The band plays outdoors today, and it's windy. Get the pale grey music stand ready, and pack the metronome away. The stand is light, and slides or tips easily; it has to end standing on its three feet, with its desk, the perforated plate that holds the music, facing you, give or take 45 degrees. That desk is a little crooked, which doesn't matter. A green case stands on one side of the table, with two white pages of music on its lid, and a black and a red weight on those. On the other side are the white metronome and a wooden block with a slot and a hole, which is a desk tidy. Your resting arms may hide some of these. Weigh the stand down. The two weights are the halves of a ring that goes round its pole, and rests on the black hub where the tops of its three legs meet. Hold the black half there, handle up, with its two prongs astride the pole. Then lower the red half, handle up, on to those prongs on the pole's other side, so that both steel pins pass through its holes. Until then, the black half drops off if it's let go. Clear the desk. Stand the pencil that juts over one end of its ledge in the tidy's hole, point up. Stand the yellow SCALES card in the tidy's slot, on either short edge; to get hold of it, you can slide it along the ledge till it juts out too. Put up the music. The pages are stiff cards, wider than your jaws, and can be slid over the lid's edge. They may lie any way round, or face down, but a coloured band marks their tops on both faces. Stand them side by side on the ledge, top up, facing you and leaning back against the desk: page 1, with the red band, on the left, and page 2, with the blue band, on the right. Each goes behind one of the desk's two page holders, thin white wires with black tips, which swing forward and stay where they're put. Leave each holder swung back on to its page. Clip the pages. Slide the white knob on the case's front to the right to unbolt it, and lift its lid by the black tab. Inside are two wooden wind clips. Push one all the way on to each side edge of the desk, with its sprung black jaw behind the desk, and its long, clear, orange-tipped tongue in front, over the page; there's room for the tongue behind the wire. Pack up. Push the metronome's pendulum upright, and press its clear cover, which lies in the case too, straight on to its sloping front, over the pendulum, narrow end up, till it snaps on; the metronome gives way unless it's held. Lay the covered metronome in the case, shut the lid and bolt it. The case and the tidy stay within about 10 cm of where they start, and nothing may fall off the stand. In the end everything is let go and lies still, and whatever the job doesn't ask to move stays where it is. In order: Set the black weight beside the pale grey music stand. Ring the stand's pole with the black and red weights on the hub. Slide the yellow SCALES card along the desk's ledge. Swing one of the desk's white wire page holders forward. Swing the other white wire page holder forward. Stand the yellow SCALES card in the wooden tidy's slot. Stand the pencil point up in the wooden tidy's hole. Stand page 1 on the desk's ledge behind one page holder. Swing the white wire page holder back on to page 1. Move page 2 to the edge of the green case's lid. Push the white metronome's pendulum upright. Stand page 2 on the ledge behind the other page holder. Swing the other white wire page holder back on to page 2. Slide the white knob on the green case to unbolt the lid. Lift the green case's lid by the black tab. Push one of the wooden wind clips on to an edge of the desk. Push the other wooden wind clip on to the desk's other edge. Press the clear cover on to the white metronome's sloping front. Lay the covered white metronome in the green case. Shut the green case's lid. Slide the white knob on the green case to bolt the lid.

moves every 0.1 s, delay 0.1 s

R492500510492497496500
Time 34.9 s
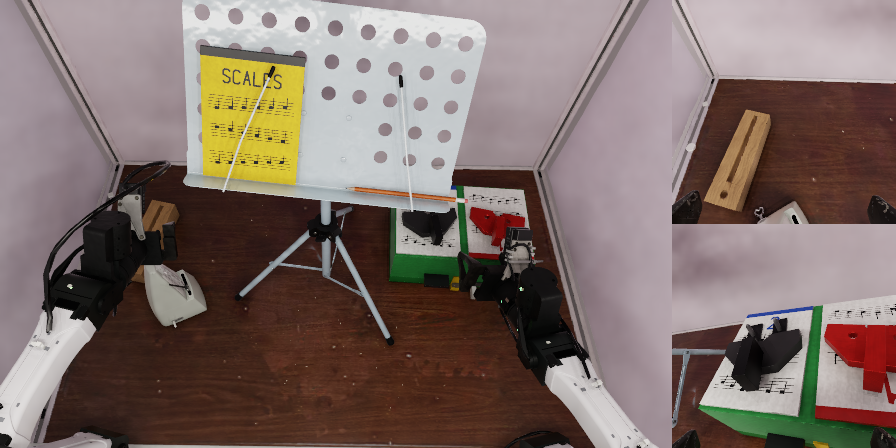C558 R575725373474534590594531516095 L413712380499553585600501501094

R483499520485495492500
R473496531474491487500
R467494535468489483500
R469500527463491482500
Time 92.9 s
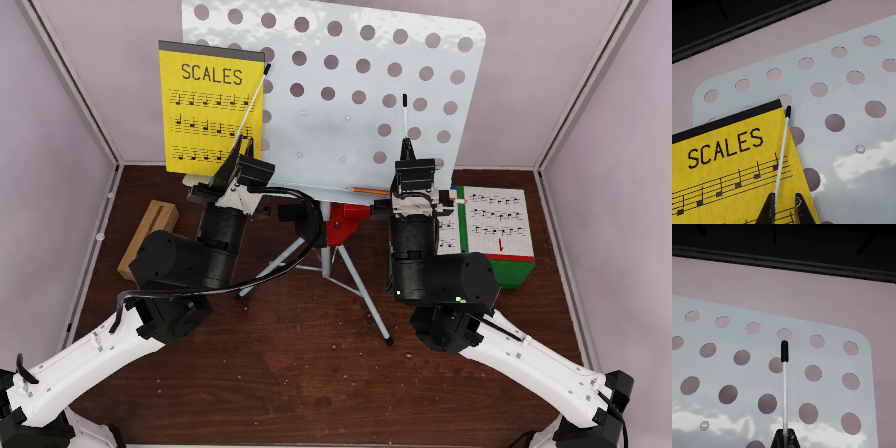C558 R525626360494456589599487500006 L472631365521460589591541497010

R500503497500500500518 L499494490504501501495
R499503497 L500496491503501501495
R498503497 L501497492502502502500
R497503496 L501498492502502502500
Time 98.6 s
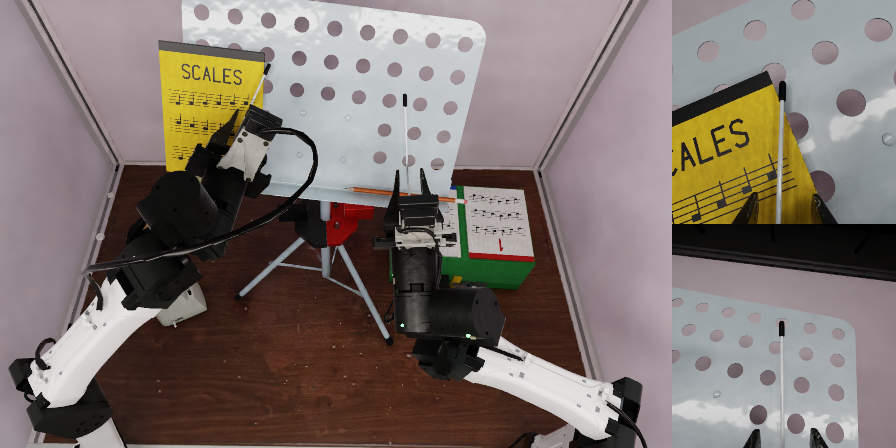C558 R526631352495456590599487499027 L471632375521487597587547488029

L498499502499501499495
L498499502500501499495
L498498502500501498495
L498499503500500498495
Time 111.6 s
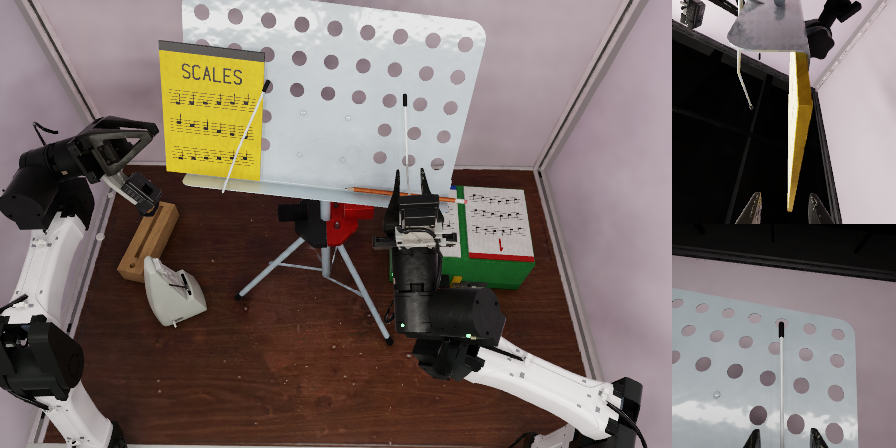C558 R526630352495456590599487499028 L437639375595470512503544590027

L503495504498499497500
L508494505498499497500
L516490506499499497500
L521487505500499497500
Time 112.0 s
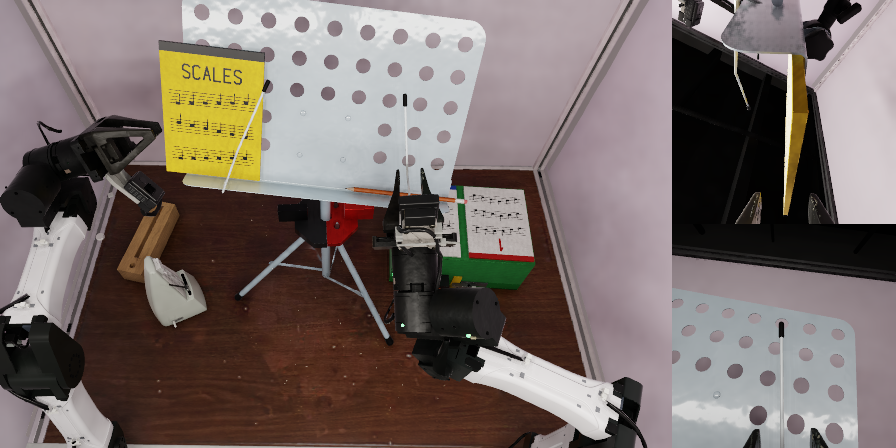C558 R526630352495456590599487499028 L438639376595470511504546589027

L520485504501498497500
L517485503501497497500
L508488503501496497500
L502489501502496498500
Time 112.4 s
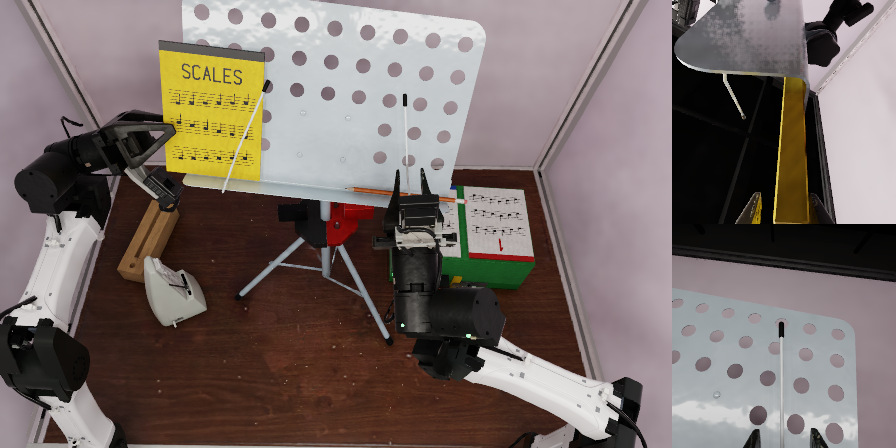C558 R526630352495456590599487499028 L446638378595470510505547588027

L498489498503497498500
L497488495503497498500
L497489494503498498472
L497491495503498498472
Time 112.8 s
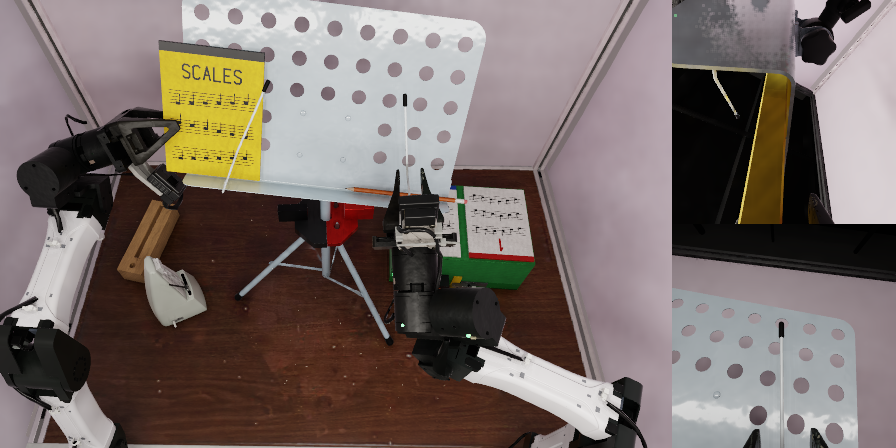C558 R526630352495456590599487499028 L446638379595470512504547588021

L497491495503498498485
L497494498
L497494498
L497494497
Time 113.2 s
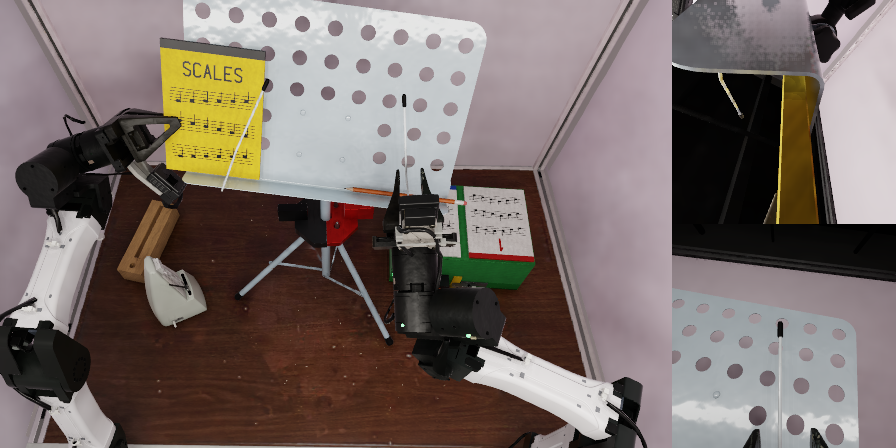C558 R526630352495456590599487499028 L446637378595469511504546589004

L497494497
L497494497
L497494497
L497494497
L497494497
L498495497
L498495497
L499496496
L499497497
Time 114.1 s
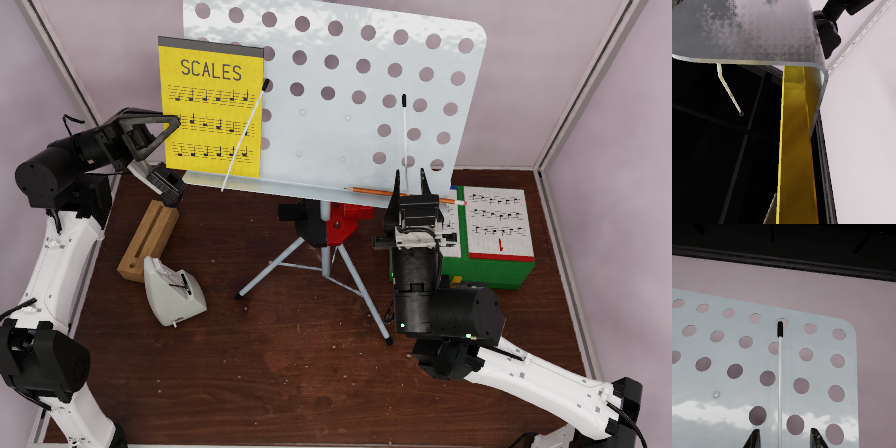C558 R526630352495456590599487499028 L446636378594468512504546589004

L499497497
L499497497
L499498497
L500498497
L500497496
L499498497
L499498497
L499497497
L500497496
L499497496
L499498496
L499497496
L499497496
L499497496
L499497496
L500497496
R506502494498493505500 L497494494503498500496
R512505488496485511500 L494490492505497501496
R520511483490475520500 L485488491506497501496
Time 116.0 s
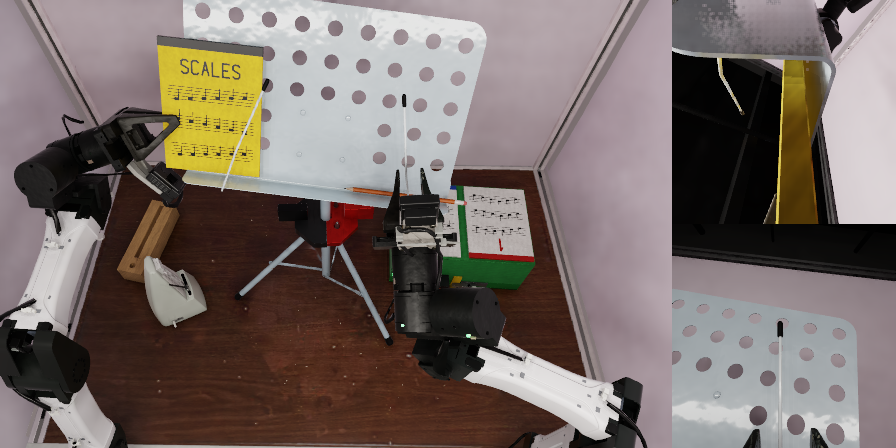C558 R526631351494457590599489501028 L446636378594468512504545589004

R527514480486467527500 L478487492507497501496
R528520486481464531500 L469488494506497502496
R524531495476463531500 L467491494505499502496
R519546508470464530500 L469497496502499504496
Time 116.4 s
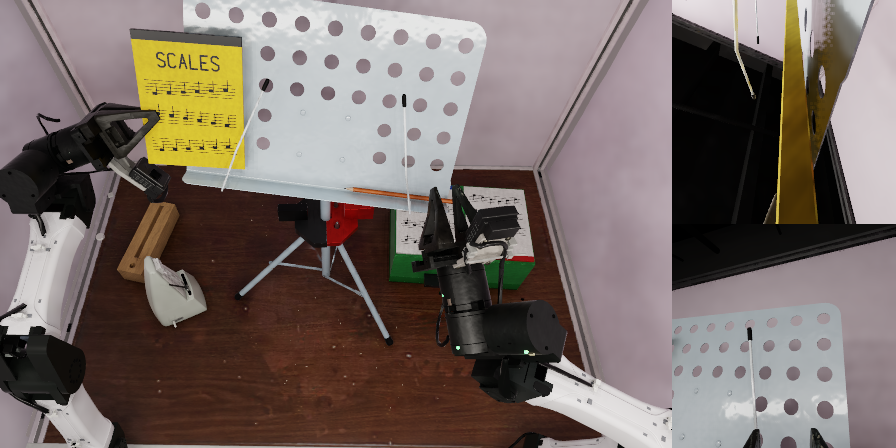C558 R538630344481461590595517527028 L439630375593466515499539592004

R516559516465464529500 L471504499499499505496
R514568518461463531500 L474503495498498506496
R515571515458461535500 L477498489499497506496
R509566510458461538500 L483492484499497506496
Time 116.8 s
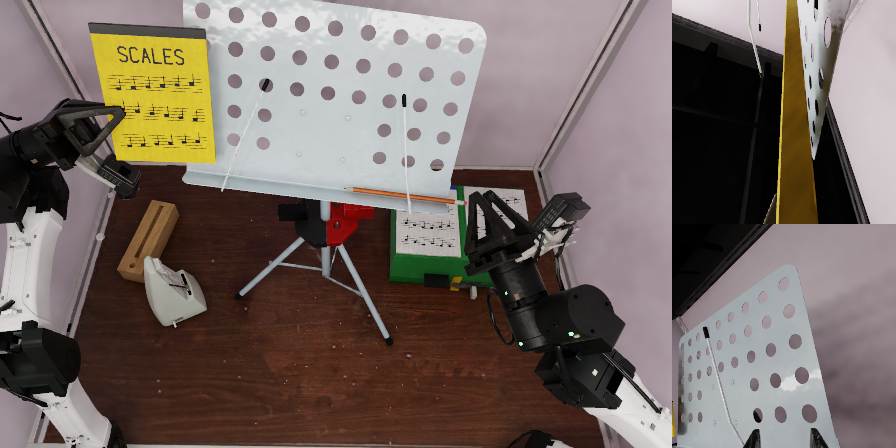C558 R551639348467474591574553542028 L429626373593467517495535593004

R503560506459462541500 L488488481497497505496
R492548503463465540500 L487489482491497496496
R487539502467469538500 L484490484484497487496
R486527501473475533500 L473507497471496475496
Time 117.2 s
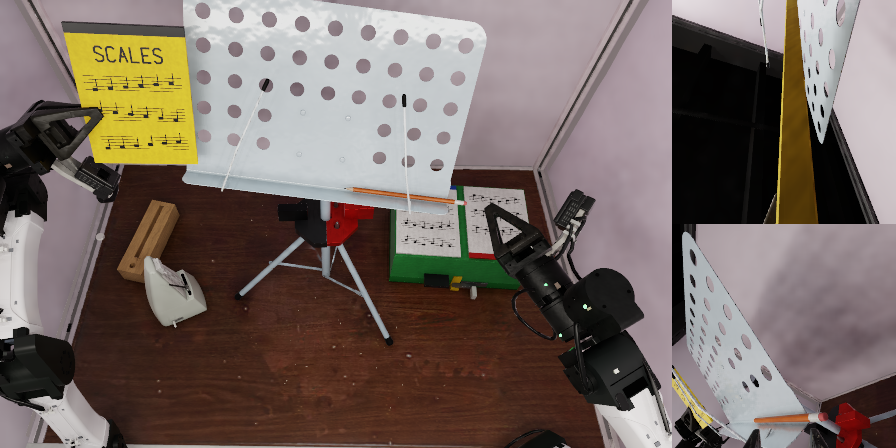C558 R558655353450489586537587533028 L425623368592468521491537593004

R489518501478480530500 L462521511462495466496
R492509502483486525500 L455543523453496462496
R495505504486490522500 L452555527449498461496
R497503505490493517500 L455565523447502461496
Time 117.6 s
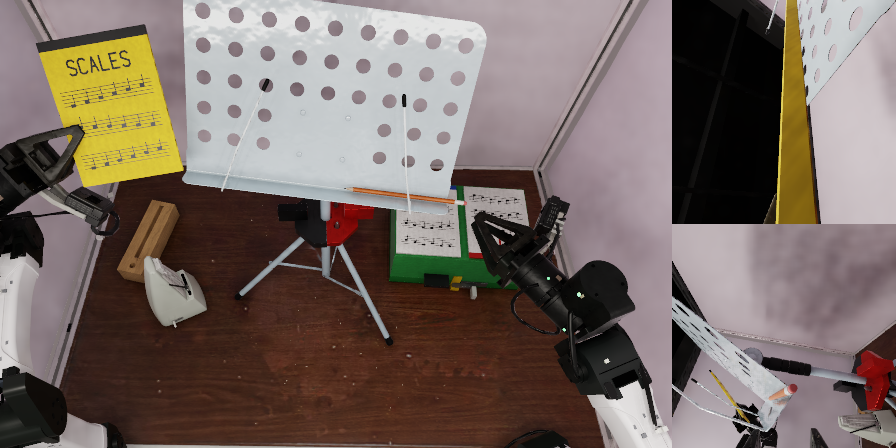C558 R555661354437493578507599515028 L416631368580455540501568574004

R499504506492495514500 L458569516446504461496
R500503506495497509500 L463573509447506460496
R501501505497499506500 L467574504449506460496
R502500505499500504500 L470577504451503459496
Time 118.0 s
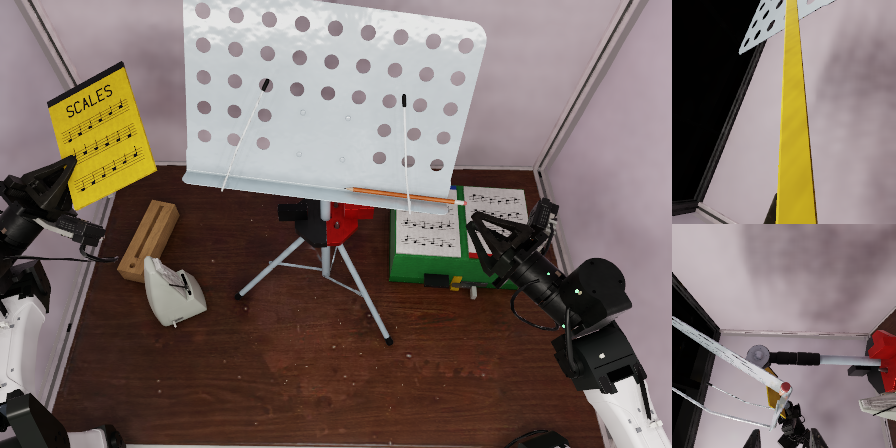C558 R554662354434492575495600506028 L404654372564457564530590530004

R503500504 L472581506452501459496
R504500504 L473583513454497460496
R504500505 L473585519455494461496
R504500505 L475586528456492463496
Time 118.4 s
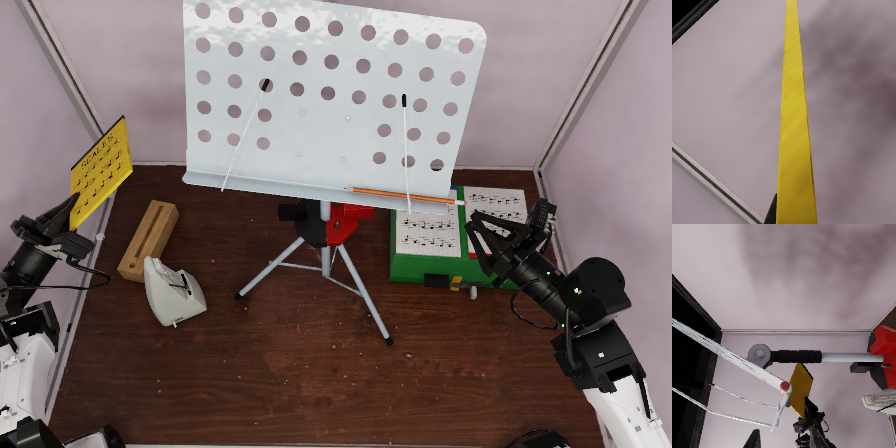C558 R554662354433492574493600505028 L396677373548470582562578492004

R504501505 L476588533457490465496
R504501505 L481587537459490467496
R504501505 L486588540459490468496
R504501505 L493584538462491471496
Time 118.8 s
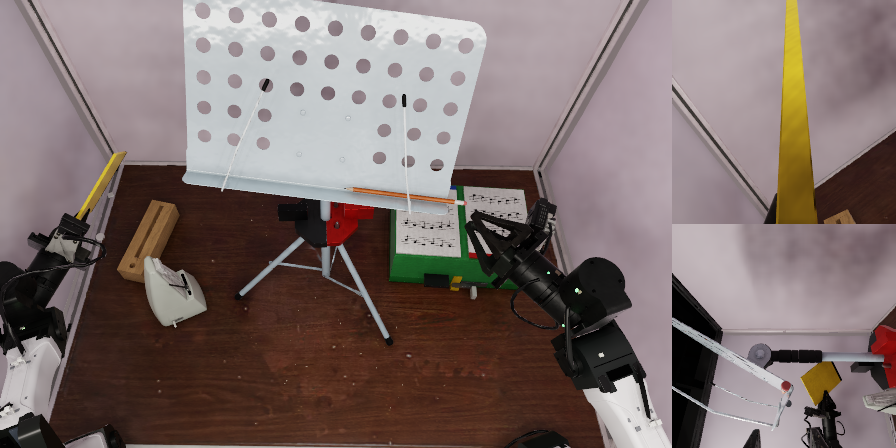C558 R554662354433492574493600505028 L389701381531493595584548476004

R504501505 L496573534467491474496
R503501504 L499552528475493479496
R502501503 L501537525482494483496
R501501502 L503526520487496486496
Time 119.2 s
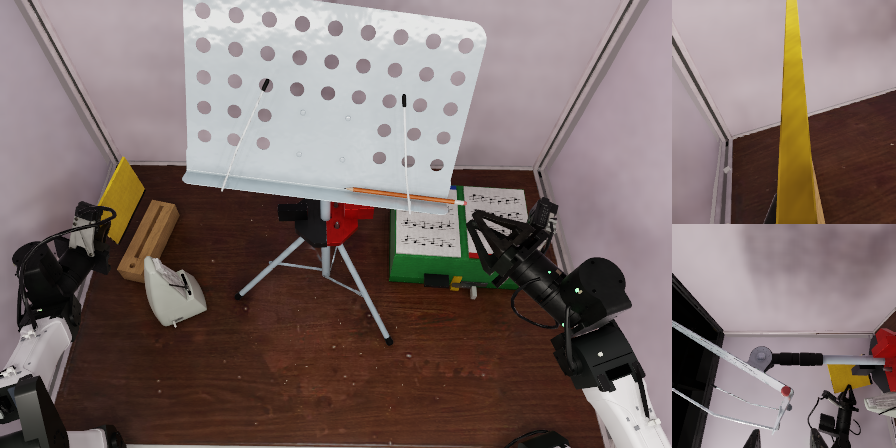C558 R555662355434491575492600505028 L386726390521523595595517475004

R501501502 L505521518490497488496
R501502502 L506514515493499491496
R501502502 L507509513496500492496
R501502502 L507501510499502494496
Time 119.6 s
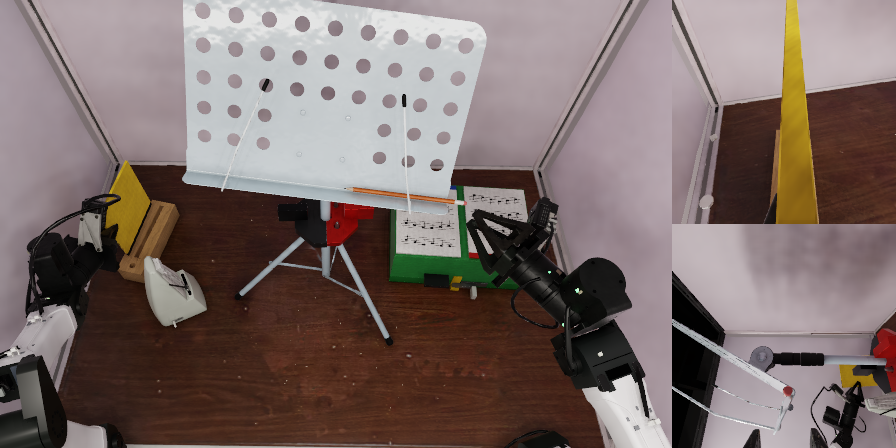C558 R555662355434490574492600506028 L386735393517535592598505480004

R501502502 L507496509502503495496
R501502502 L507492508503504496496
R501501502 L508490508504504497496
R501500502 L508490508504504497496
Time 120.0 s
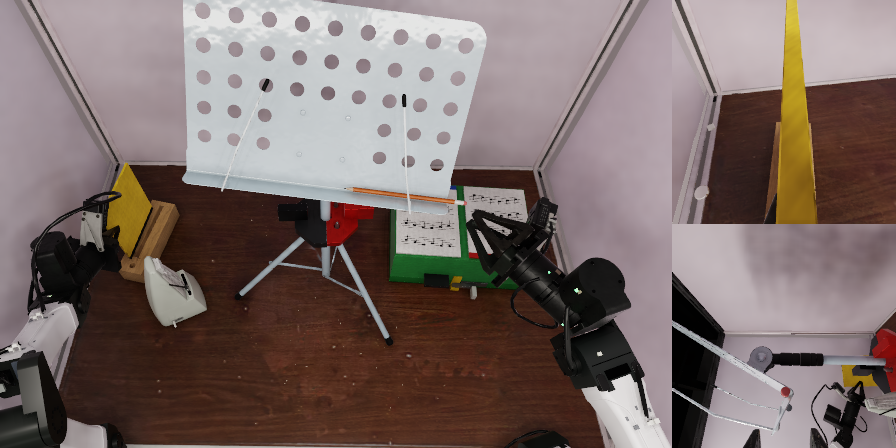C558 R555662355434490575492600505028 L386737394516538591598502482004

L508490508505505498496
L509490508505505498496
L509489508505505498496
L509489508505505498496
L509489508505505498496
L509489508505505498496
L509489508505506498496
L509490507505505498496
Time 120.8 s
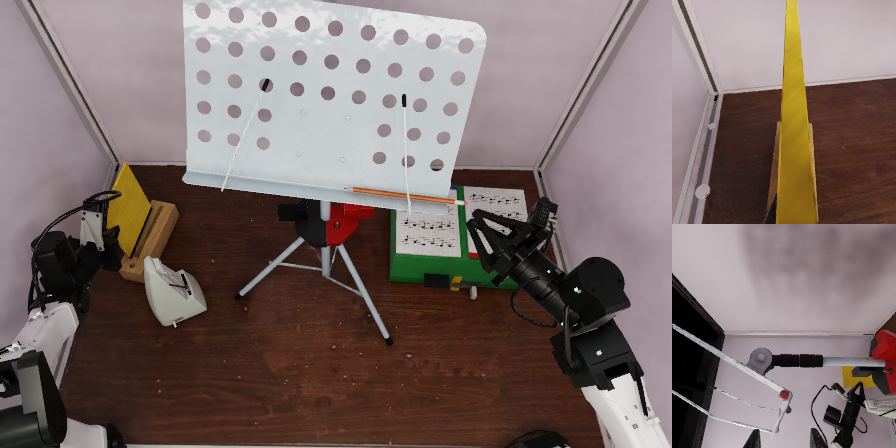C558 R555662355434490575492600505028 L386737394515538591598502483004

L508490507505505498496
L508490506505505498496
L508491506505505498496
L508490506505505498496
L508491506505505498496
L508490506505505498496
L508490506505505498496
L508490506505505498496
L508490506505505498496
L508490506505505498496
L507491506505505498496
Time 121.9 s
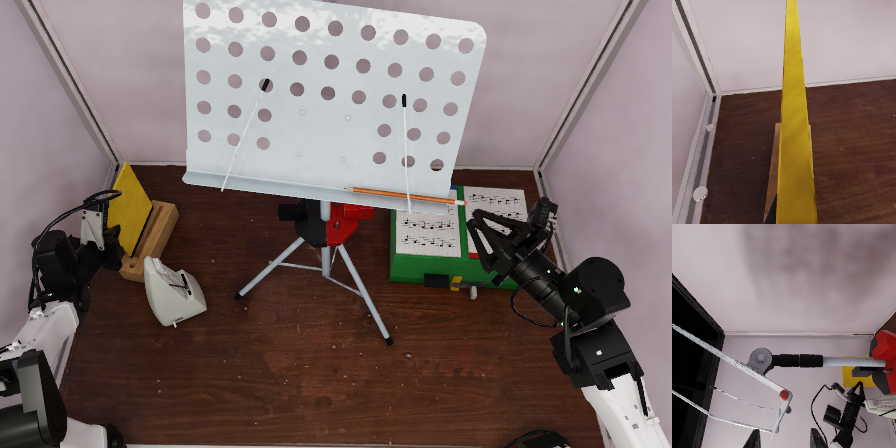C558 R555662355434490575492600505028 L386737394516538591598501482004

L505491505504504499496
L503493503503502500496
L502495501
L501497501
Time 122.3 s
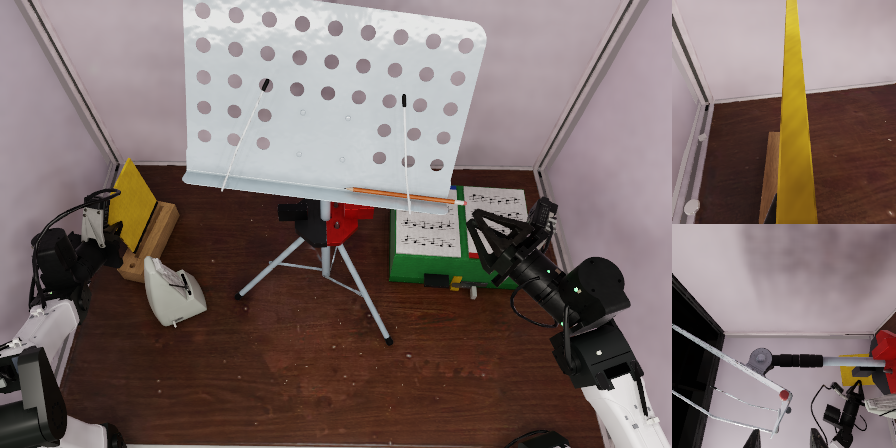C558 R555662355434490575492600505028 L388735396520535592598500479004

L501498500
L500498500
L500498500
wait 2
R498499502 L499501501502500500496
R496498505 L499504501503500499496
R493496509501501500500 L499509501504500499496
R490493511 L498515500503500499496
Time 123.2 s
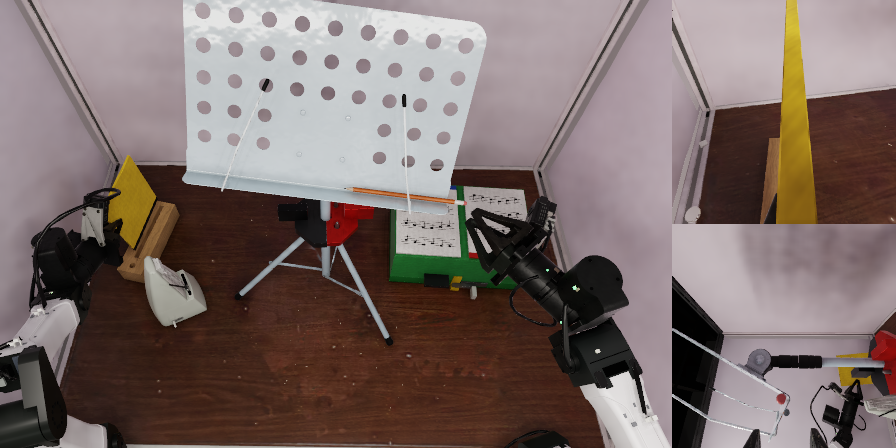C558 R554663356434491575492600505028 L388734397520532593598501479004

R488490512 L499520497
R487487511503502501500 L498518497
R488487510503502501500 L500514496
R490488508503502501500 L501512496
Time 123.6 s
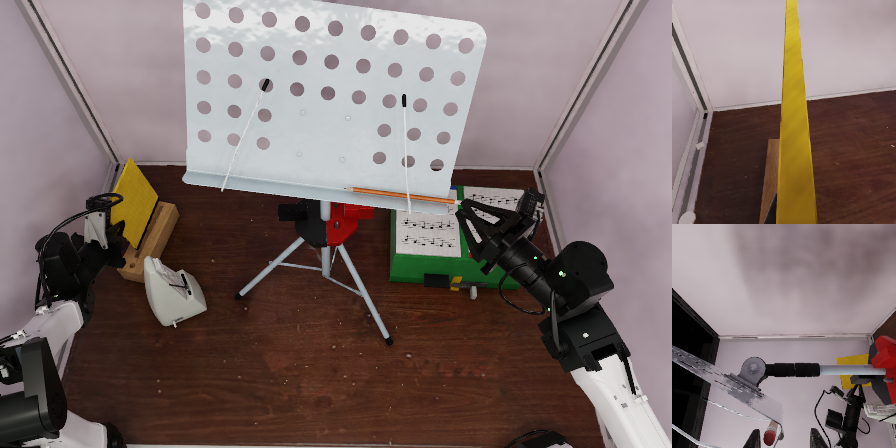C558 R551664361434493575492600503028 L388737397521529593598501478004

R494489505503502501500 L502513494
R497490501503502501500 L504514494
R499490498503501501500 L504514494
R499489497503501501500 L502514495
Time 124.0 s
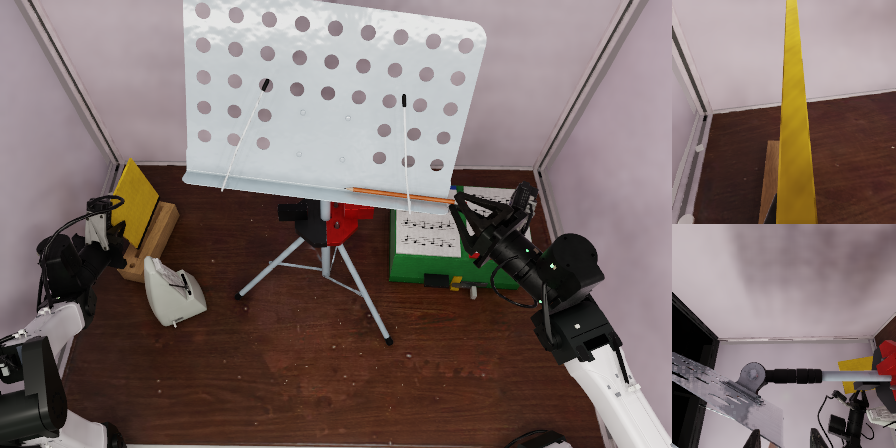C558 R549663364435492576492600503028 L389737397521528594597502478004

R499490496503501500472 L497514495497499499496
R499490497503501500472 L494514494497499499496
R498492497503501500485 L493516493497499499496
R497501498500500499495 L494516492497499499496
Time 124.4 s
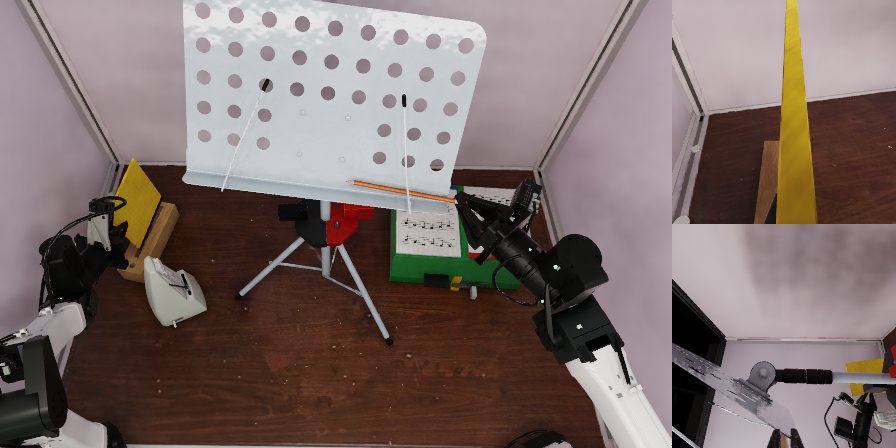C558 R550660364436489576491599506006 L389738397522528594597502477004

R497502498500500499495 L495517492496499500496
R497502498500500499495 L495518492494498500496
R497502498 L496520494492498501496
R497502498 L497521497489498501496
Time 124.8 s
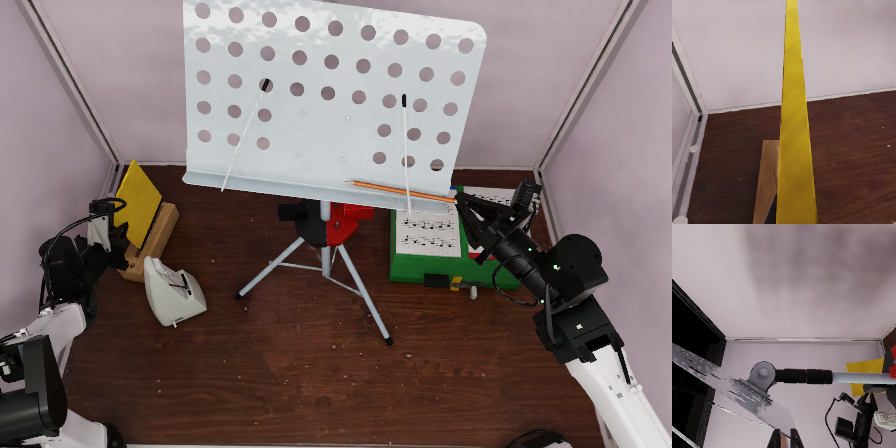C558 R550660363436489576491599506006 L389738397522527594597501476004

R497502498 L497522498488498501496
R498502499 L497522499487498501496
L496521498489498502496
L497519497490498502496
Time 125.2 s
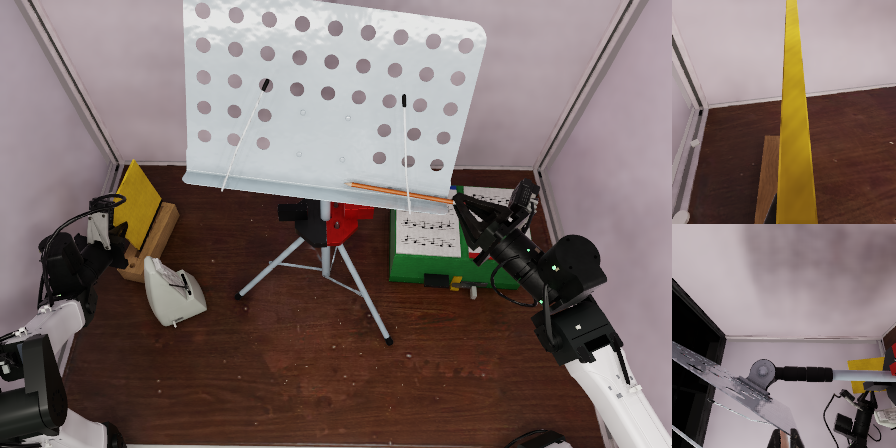C558 R549660363435489575490599506006 L389739397521532592597500477004

L498516496493499502496
L498512497494499502496
L498511497495499502496
L498510497495499502496
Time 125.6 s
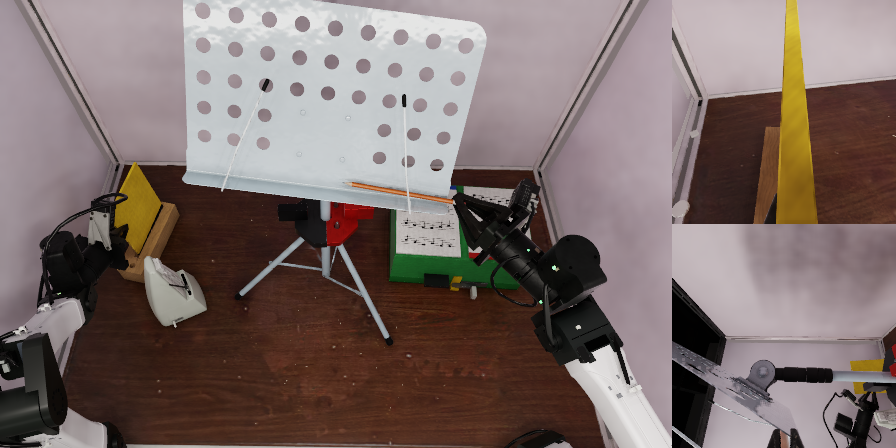C558 R549660363435489576491599507006 L388741397521535591598500478004

L498511497496499502496
L498511497496499502496
L498511497496499502496
L498511497496499502496
L498511497496499502496
L498511497496499501496
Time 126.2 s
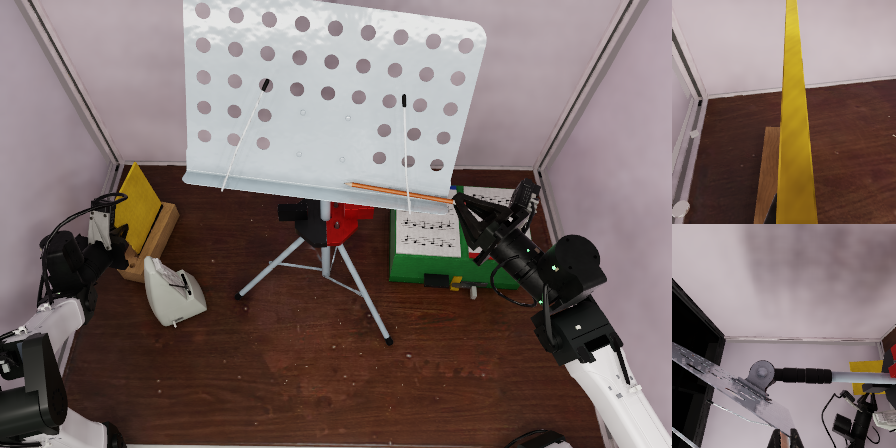C558 R549661363436489576491599507006 L388741397521535591598500478004

L499510497496499501496
L499510497496499500496
L499510497496499500496
L498508495497499500496
L498507494498499500496
L498504491500499499496
L497501489502499499496
L497501488
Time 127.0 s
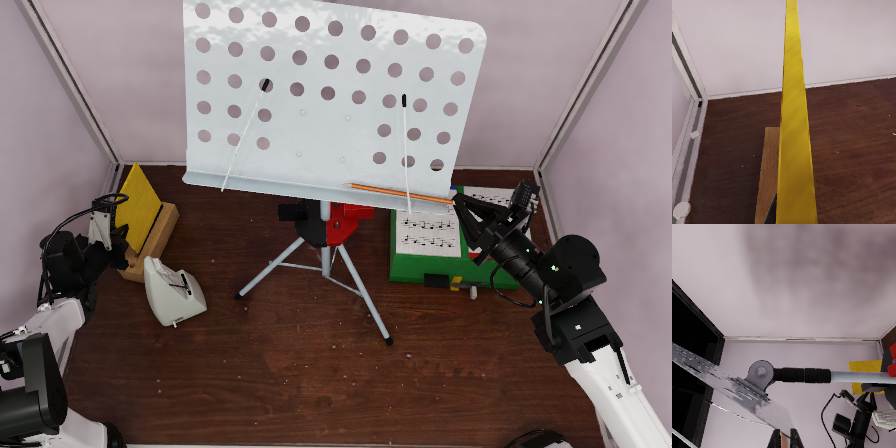C558 R549661363435489576491599507006 L388741397521535591597501477004

L498500489
L500498494501499499496
L500497497500500499496
L500500500498500500496
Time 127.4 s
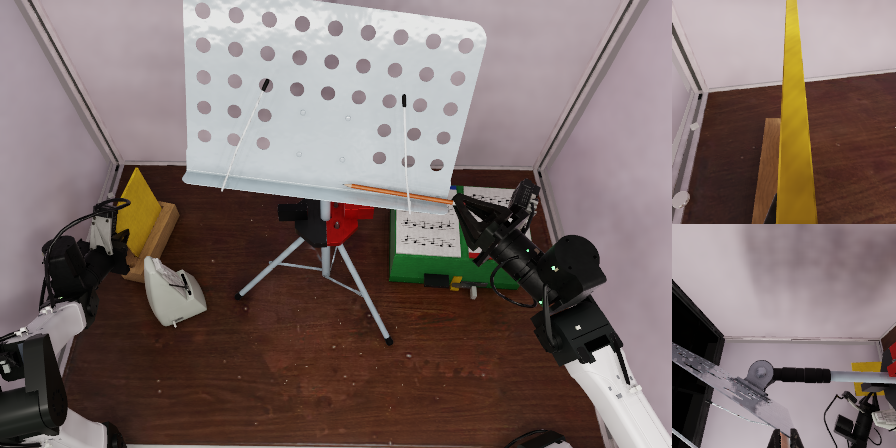C558 R549661363435489576491599507006 L388744396520536591598501478004

L500503503496499500496
L500506504495499500496
L499511505495499501496
L500512505496500501496
L499510504497500501496
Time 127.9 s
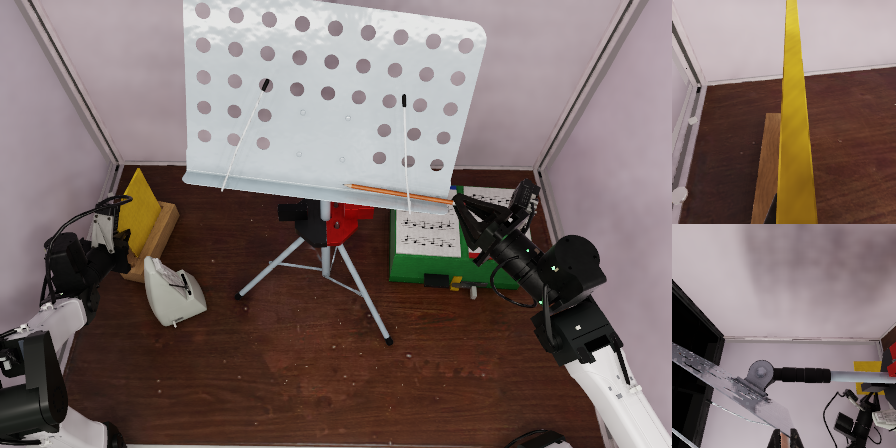C558 R549661363435489576491599507006 L388746397519540589598500479004

L499504503
L499500502
L499498501
L499498501
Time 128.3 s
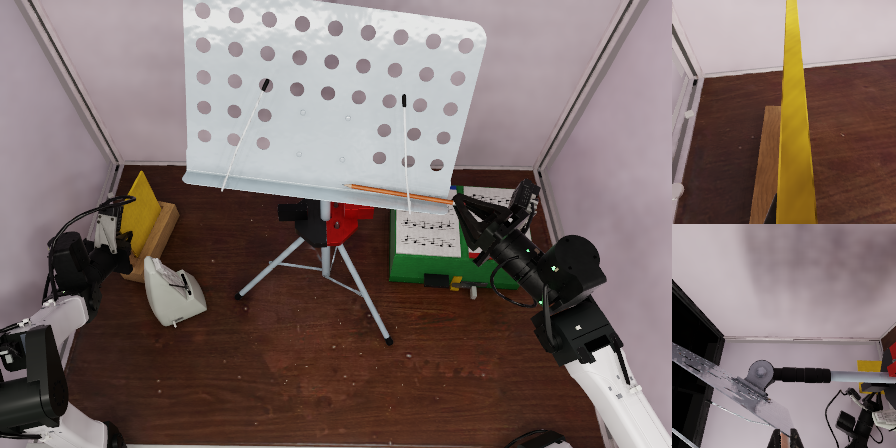C558 R549661363435489576491599507006 L388748397519543588598500479004

L499498501
L499498501
L499498501
L499497501
L499498501
L499498501
L500498501
L500498501
L500498501
L500498501
L500498501
L500498501
L500498501
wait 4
R505499499 L499499500500500500526
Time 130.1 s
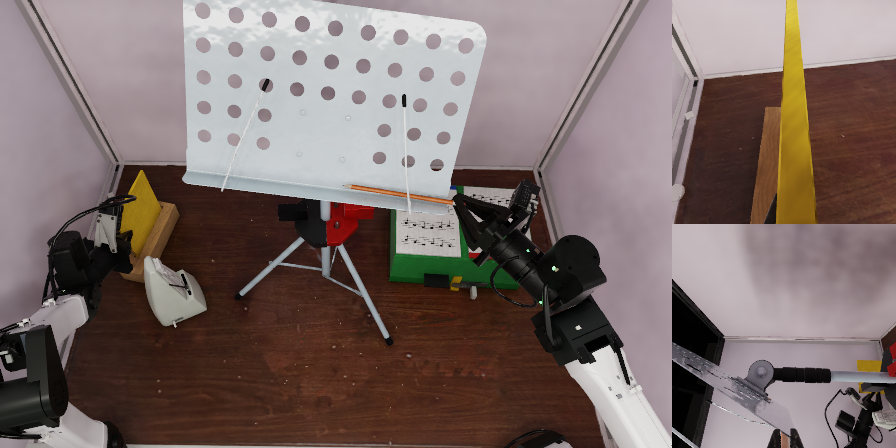C558 R549661363435489576491599507006 L388748397519543588598501479004

R511499498 L499499500500500500526
R522500496 L499499500500500500522
R533499494
R543500493 L500502498
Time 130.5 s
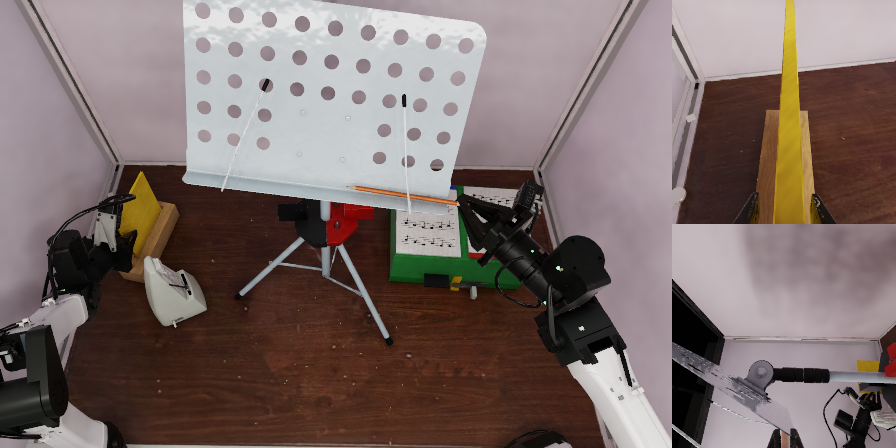C558 R552661363436489576492599507006 L388747398519542589598501479029

R545502493499499499495 L500502498
R544505492498497499495 L500502499
R543506492497496499495 L500502498
R542507492497495499495 L498498490
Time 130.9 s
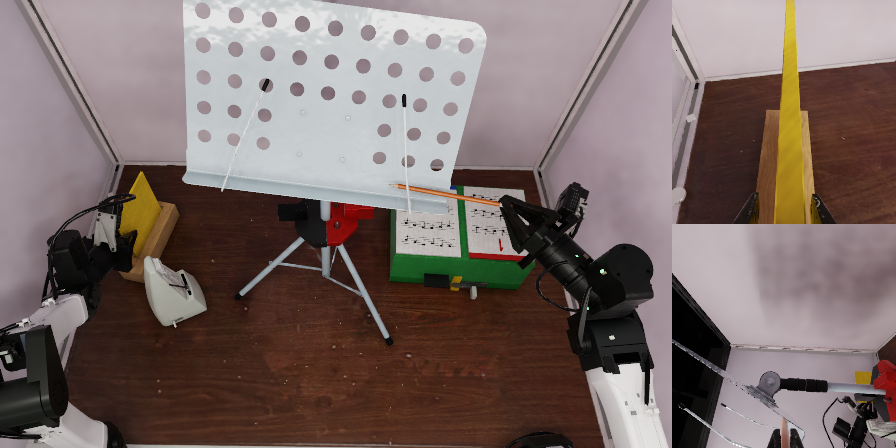C558 R570660361439488578492599509006 L388747398519542589598501479029

R541505491497495500495 L496494481
R540502490498494500495 L493485468499499498500
R540498488498494500495 L492476457498499496500
R537497487500494499495 L493462452495498489500
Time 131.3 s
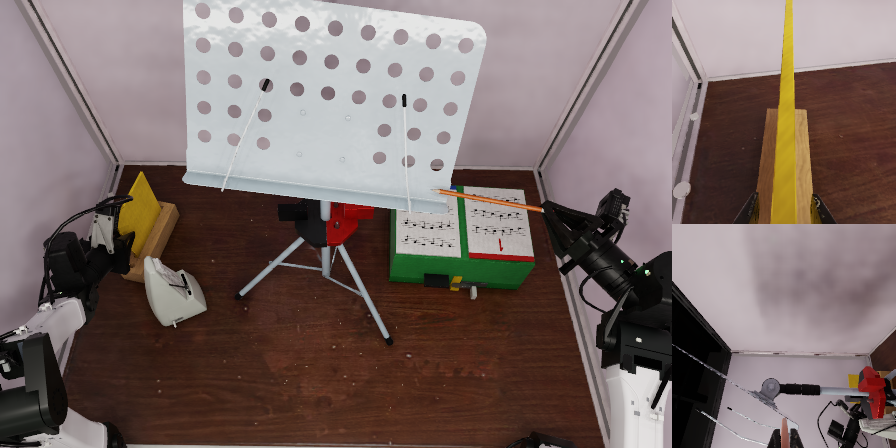C558 R587661360440490579492599507006 L387742393518541589598501480029

R533499487502494497495 L497454451491498482500
R517514486511497488495 L515455450485501471500
R504531487518501480495 L530454451481504463500
R479544485522501476495 L554468451478510457500
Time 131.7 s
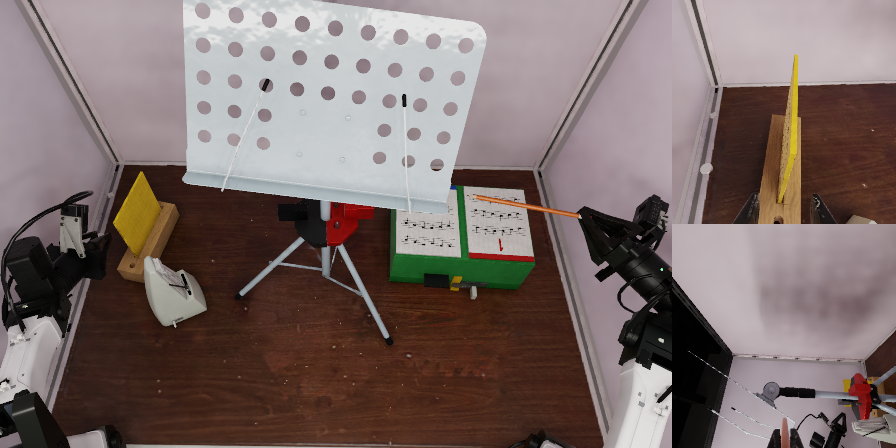C558 R596664358440490580495599510006 L385725383520540589598489483029

R461542482526502473495 L571484450476515454500
R441524478520499479495 L583498449476518456510
R434511478511497486495 L590502450477521459510
R434501485499499495495 L589501448481522464507
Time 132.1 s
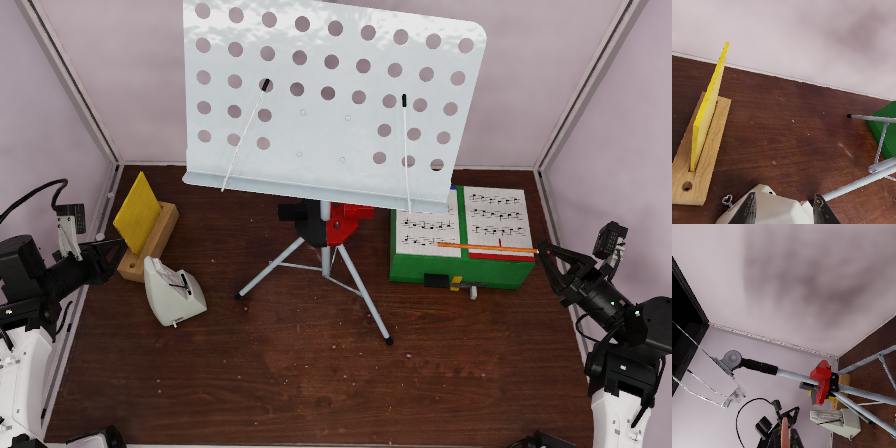C558 R581678350433489574513596526006 L402715371545541579585454476035

R436504495488501500495 L584505445483521468500
R437505510485505501495 L577507441484520472500
R438506523486509500495 L572503440487519475500
R440509532490513498495 L568496442492516475500
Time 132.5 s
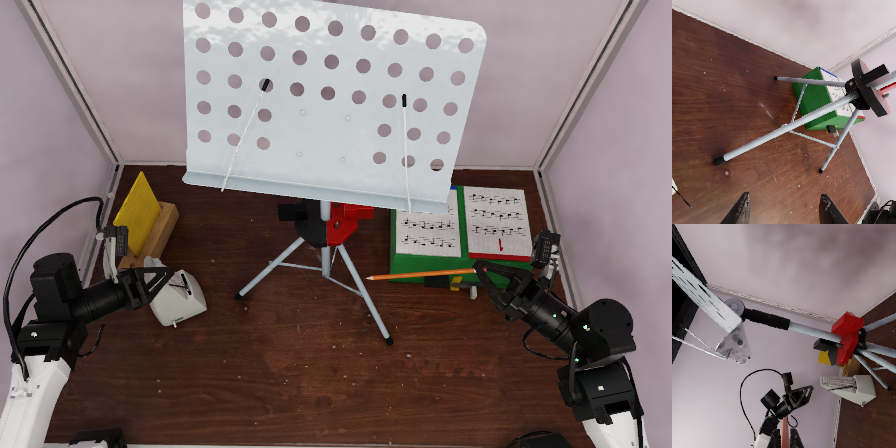C558 R554677343423493564510597523006 L428715355571535561563429468039

R441509534495514498495 L565492444494514474500
R447504527501513499495 L562482459494506469500
R452492519506511502495 L558470477493498464500
R462481511509509505495 L549459502491489461500
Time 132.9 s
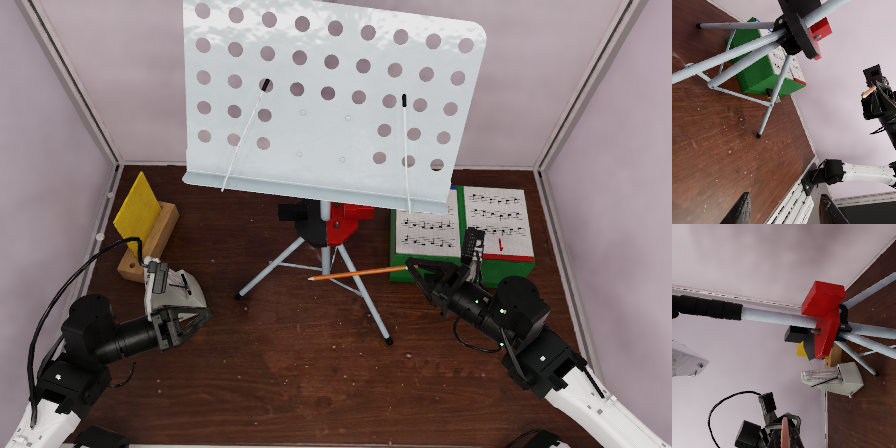C558 R531691351425510566519598507006 L451713335588519544538416461039

R467472506511507507495 L541455521489483459500
R473472503510506508495 L528457533488479461500
R476475502509505507495 L521462535488479464500
R480476501508504507495 L513466528490482467500
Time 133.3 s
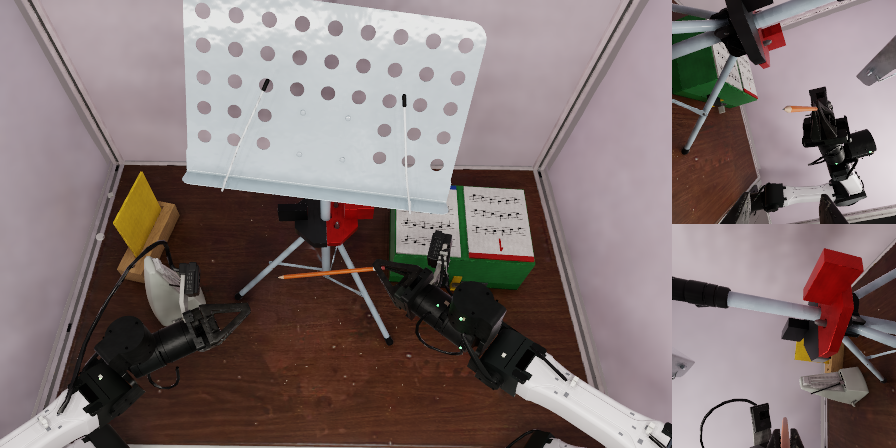C558 R519693351427508568520598510006 L468705336587499549513404474039

R484476501507503506495 L508466522493485470500
R491475502507503506495 L503466517496488474500
R496474502506502506495 L501470513497491478500
R499474502506502505495 L498475507499494483500
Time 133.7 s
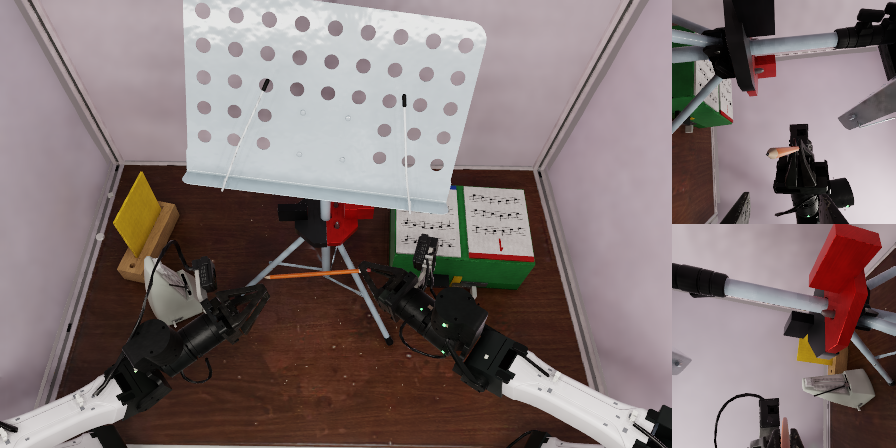C558 R514694351428506570519598511006 L474702342579487560496401484039

R499476501506501505495 L496480504500496488500
R499477501505501505495 L495486501501497492500
R498477501505501505495 L496489501501498494500
R498479501505501504495 L497491500501499496500
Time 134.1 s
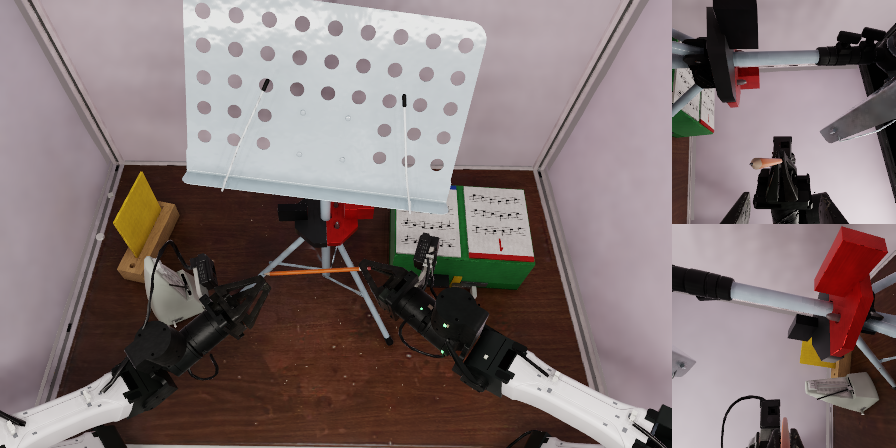C558 R514692351429504570518598512006 L474698344575481564488402485039

R498479500505501504495 L498492499501500496500
R498479500504500504495 L499493499501500497500
R498480500504500504495 L499493499501500497500
R498480500504500504495 L499493499501500497500
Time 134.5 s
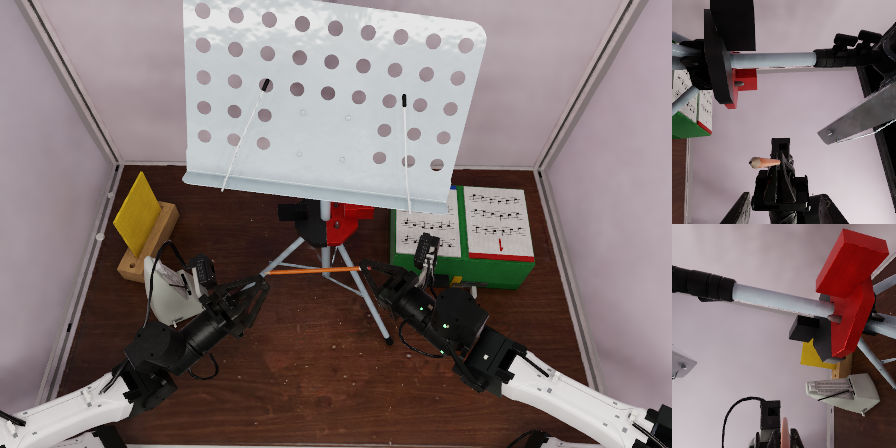C558 R514692351429504571518598512006 L474698344574480564487402485039

R498480500504500504495 L499494499501500497500
R498480500504500504495 L499494499501500497500
R498480500504500504495 L499495499
R498480500504500504495 L499495499
R498481500504500503495 L499496499
R499487500503500502495 L499496499
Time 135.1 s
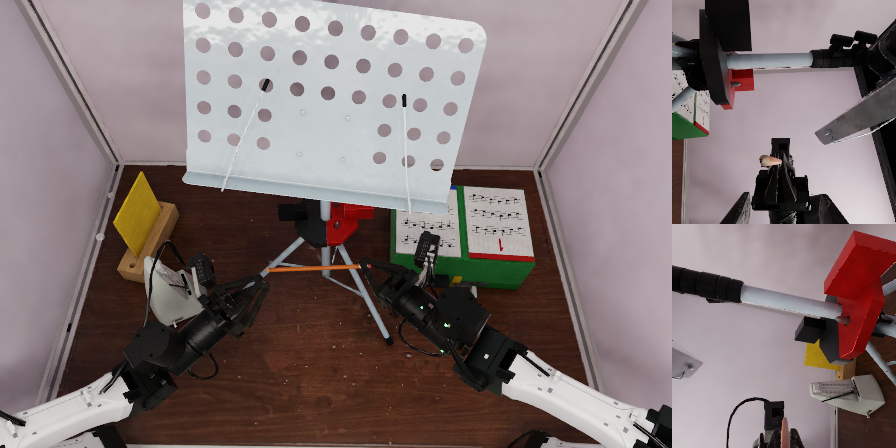C558 R514690351429502571516598514006 L474697344574479564486402484039

R499495500 L499496499
L499496499
L499496499
L499496499
L499497499
